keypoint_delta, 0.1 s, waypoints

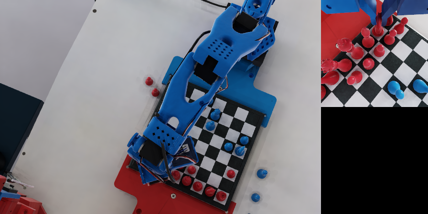R -11 680 70, 0 100 -2, -26 2 97, 3. Camera 725, 0 97 26, 100 0 0

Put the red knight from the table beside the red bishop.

R501500500503499487496499512
